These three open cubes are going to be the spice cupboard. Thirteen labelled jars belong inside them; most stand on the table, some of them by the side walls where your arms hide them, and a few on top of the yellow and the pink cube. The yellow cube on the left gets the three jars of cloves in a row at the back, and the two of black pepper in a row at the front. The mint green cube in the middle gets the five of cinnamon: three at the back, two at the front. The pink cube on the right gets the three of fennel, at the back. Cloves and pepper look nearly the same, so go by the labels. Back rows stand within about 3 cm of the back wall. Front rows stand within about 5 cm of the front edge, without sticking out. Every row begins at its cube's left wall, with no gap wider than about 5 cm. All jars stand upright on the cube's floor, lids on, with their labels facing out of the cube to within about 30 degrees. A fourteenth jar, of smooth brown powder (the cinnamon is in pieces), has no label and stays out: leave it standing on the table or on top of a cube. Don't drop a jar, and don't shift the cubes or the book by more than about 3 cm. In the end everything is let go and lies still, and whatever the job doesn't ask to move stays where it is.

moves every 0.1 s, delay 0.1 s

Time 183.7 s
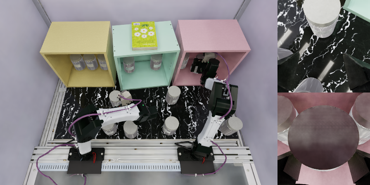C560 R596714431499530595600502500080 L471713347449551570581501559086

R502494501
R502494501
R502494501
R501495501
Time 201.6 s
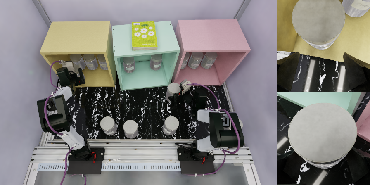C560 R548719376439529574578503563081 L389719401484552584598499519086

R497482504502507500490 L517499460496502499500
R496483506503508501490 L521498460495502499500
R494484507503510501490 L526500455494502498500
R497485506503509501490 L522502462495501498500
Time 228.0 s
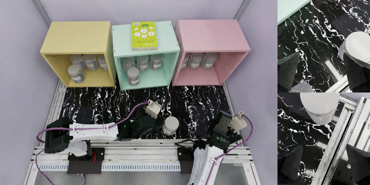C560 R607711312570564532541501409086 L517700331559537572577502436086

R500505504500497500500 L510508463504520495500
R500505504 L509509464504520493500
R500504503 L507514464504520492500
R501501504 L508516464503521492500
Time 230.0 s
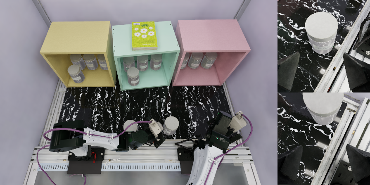C560 R607712313569564534543501410086 L526711316583526550552500415086

L497512498499502502500
L497512498499502502500
L496511498
L497507498
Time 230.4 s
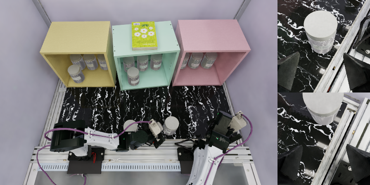C560 R607712313569564534543501410086 L526713315583527549550500414086

L499502499
hold
hold
hold
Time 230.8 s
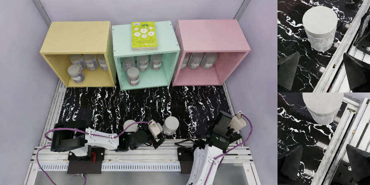C560 R607712313569564534543501410086 L526714315583527548550500413086

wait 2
R508501508501498498500 L507503504501500499500
R517502517503495497500 L514505509501501498500
R529506523504495496500 L521511514
R536507529505495495500 L527512517
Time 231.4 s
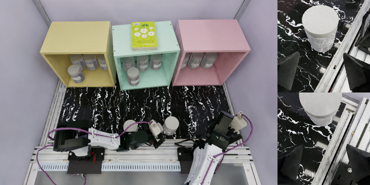C560 R610715314570565531541500409087 L526719317582529548550501414086

R528501529506493494500 L526499512501501496500
R529500530507492494500 L532493511501502494500
R530498529508493493500 L532491511501501493500
R530498525507496494500 L531493511501501493500
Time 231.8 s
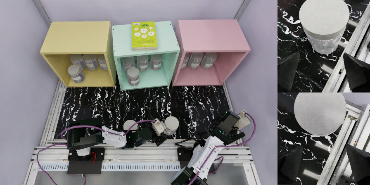C560 R618720318569565532542500409087 L532724321582530548550502413086

R527502522505496495500 L527498511501501495500
R523499521505496495500 L524496509501501496500
R521497519506496494500 L524492508501501495500
R519496516506497494500 L523490507501500495500
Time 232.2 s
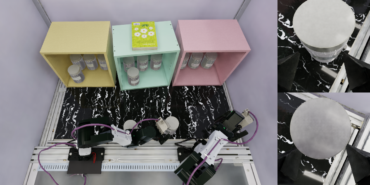C560 R624724321568566531541500409087 L536728324582531548550502413086

R514493514505497495500 L518490505501501495500
R511494512504497496500 L516491505501500496500
R510494511504497496500 L515491506501500496500
R509496510503498497500 L516491506500500496500
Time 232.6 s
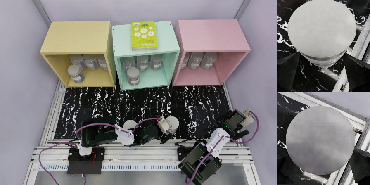C560 R626726322568566531542499409087 L538729325582530548550502413086

R509498508502498498500 L516492507500500496500
R508500507502498498500 L516492507500500496500
R507497507502498498500 L515491505501500496500
R506494507503498497500 L513490504501500496500
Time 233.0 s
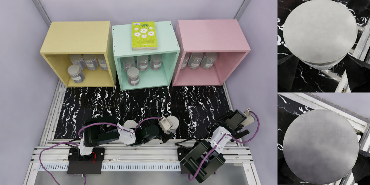C560 R628728323567568530541499409087 L540731326582531548550501413086

R505493507503498497500 L512489503501500496500
R504492507503498497500 L511487503501500496500
R504492507503498497500 L511487503501500496500
R504492507503498497500 L511487503501500496500
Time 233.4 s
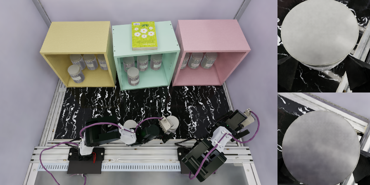C560 R628729323567568530541499409087 L540731326583530548550501413086

R504492506503498497500 L510489502501500497500
R503493505503498497500 L506493502
R502494504502498498500 L502499501
R501496502
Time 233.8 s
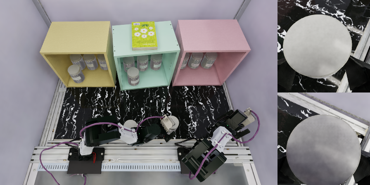C560 R629727324568566532543500410087 L543727327584527548550500413086

R501498501 L499502499
hold
hold
hold
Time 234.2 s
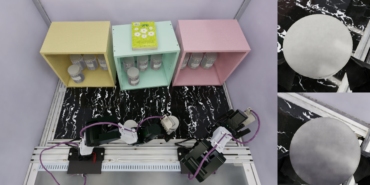C560 R629727324568565533544501410087 L543728327583527548550501413086

hold
R500500500500501500463 L499501500499500500463
R500500500500501500463 L499501500500500500463
R500500500500501500470 L499501499500500500470
R500500499500501500470 L499501499500500500470
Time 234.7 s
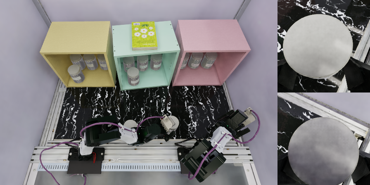C560 R629727324568565533544501410081 L543728327583527548550501413081

R500500499500501500470 L499501500500500500470
R497492496498501502490 L497494499499500502490
R493485494496500504490 L495487499499500504490
R493474495497500504490 L495477499499499504490
R495465498498499502490 L495468500499499503490
R490465505500495499490 L490460506500497500490
R483471510501491499490 L484454511500495497490
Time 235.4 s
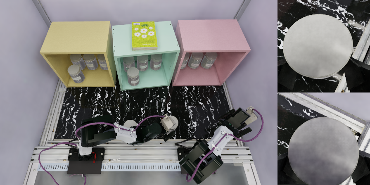C560 R627721323566568532544500410081 L540726326582533548550502413081

R473480514500486500490 L474455517501492496490
R468485517500484500490 L465460522501490497490
R470486517500484500490 L461471521500490499490
R469486518501484499490 L456482520499490501490
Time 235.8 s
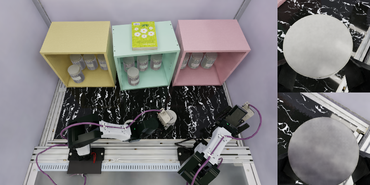C560 R619717327561568541556500417081 L534711331580528553555501417081

R470486518502484499490 L454487520499490502490
R469485520502484499490 L452487520499489501490
R469485520502484499490 L452486521499489501490
R468486521502484499490 L452485521500489500490
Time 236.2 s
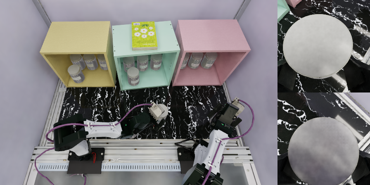C560 R608716333552568552571499430081 L522707338574530560562502422081

R469485520503486498490 L453486520500489500490
R469484521504486498490 L452490519499490500490
R469483521505486498490 L452492519499490500490
R471483522505487499490 L452494519499490500490
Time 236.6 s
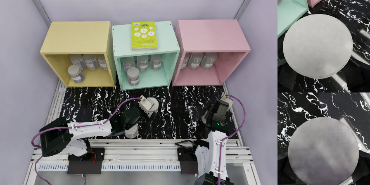C560 R597715338540568562584499446081 L508701345568528568570502429081

R470482522505487499490 L453496518499491501490
R469482524505486499490 L455497517499493501490
R469481524506486499490 L456498516499493501490
R469482525506486500490 L456500516499494501490
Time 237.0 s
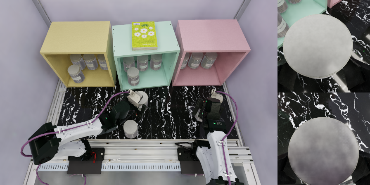C560 R586714343528567569593499463081 L495698352560528575578501437081

R469481527507486500490 L457501515499494501490
R468479529508486500490 L459501515499494501490
R465477530508485501490 L459502515500494500490
R464477530508484501490 L459503515500495500490
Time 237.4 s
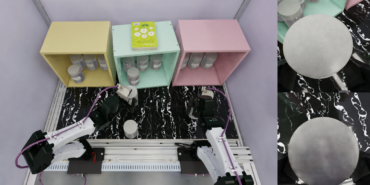C560 R577714347516567572598499479081 L481696360552527581584500446081

R464477529508483501490 L460504515500495500490
R462478529507482501490 L460503515500495500490
R459478529507480502490 L463503515501495500490
R457477529507479502490 L462504515501495500490
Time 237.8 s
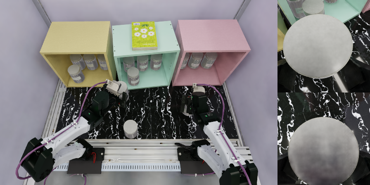C560 R567714352505568573600499494081 L467696367544526586589500454081

R456478529508479502490 L462505516501495500490
R456478528507479502490 L463504517502495500490
R455478528507478502490 L463503518503495499490
R466479523507484502490 L477502511503498499490
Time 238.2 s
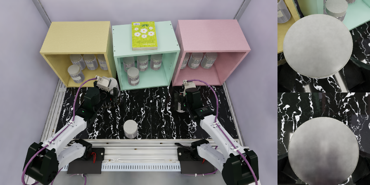C560 R556713358491568572599499512081 L453697373535527590593500464081

R465479522507483503490 L478503513503498499490
R464480522507483503490 L476503515504497499490
R458480524506480503490 L469503520504495499490
R464480522507483503490 L473502516504495500490
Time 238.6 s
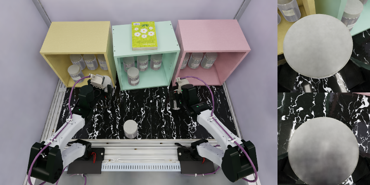C560 R549712362482568571597500526081 L443699378529527592595499470081

R462480521507482503490 L475502516504496500490
R461480522507482503490 L475501517505496500490
R455480524506479503490 L468502521506495500490
R461481521506482503490 L473500518505495500490
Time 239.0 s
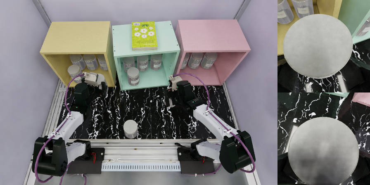C560 R542712365473568568593500537081 L435701382523528593597499477081

R462482520507483503490 L475499518506496500490
R462482520507483504490 L476497521507496500490
R458483523507481504490 L469499526507494500490
R464483520507484504490 L474497521506495500490
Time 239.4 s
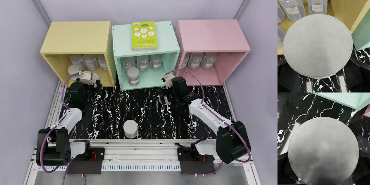C560 R533712370462568563586500551081 L423707387514529595599499486081

R468486518507486504490 L480493524507496501490
R471488516507488504490 L486486527509498501490
R472490517507489504490 L486486530510498501490
R473491516507490504490 L486488527508498501490
